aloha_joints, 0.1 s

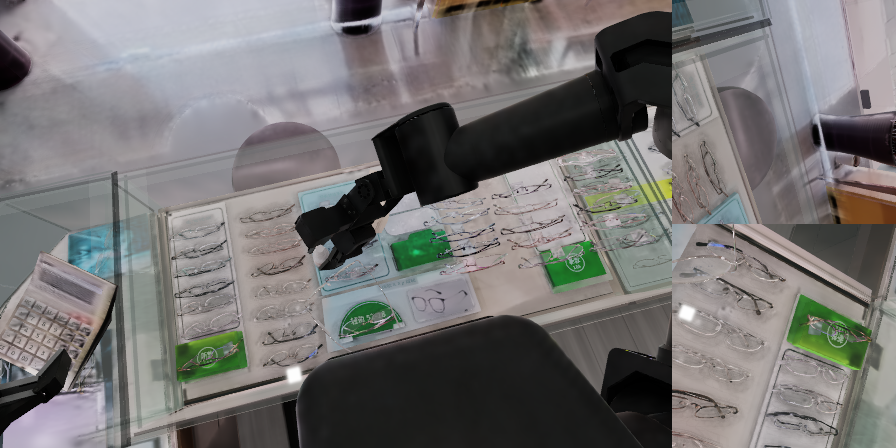R joints 73 -153 -50 -114 -67 15 23, 315 35 65, -20 54 -82, 94 34 0, 31. L joints 27 23 66 -153 1 75 -86, 256 434 227, 75 -34 -58, -39 -92 4, 107. Camera 162 43 732, 30 -7 -95, -23 -97 0
[0.472, 0.409, 1.160, -2.670, 0.019, 1.315, -1.509, 1.00, 1.278, -2.668, -0.867, -1.998, -1.163, 0.263, 0.400, 0.29]

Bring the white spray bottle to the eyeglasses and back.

[0.472, 0.409, 1.160, -2.670, 0.019, 1.315, -1.509, 1.00, 1.281, -2.672, -0.865, -1.995, -1.164, 0.262, 0.398, 0.15]
